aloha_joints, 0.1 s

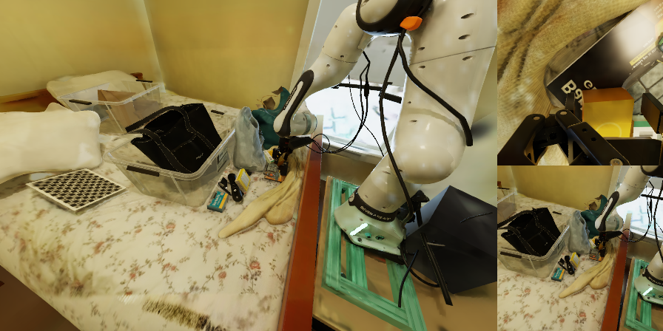R joints -22 24 -11 -144 16 166 -17, 372 -260 62, 1 0 -100, 51 86 1, 68. Camera 260 490 596, 30 -72 -63, -90 -44 7
[-0.383, 0.415, -0.186, -2.515, 0.280, 2.899, -0.289, 0.77]

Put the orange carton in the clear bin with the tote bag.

[-0.386, 0.448, -0.182, -2.495, 0.279, 2.908, -0.294, 0.33]
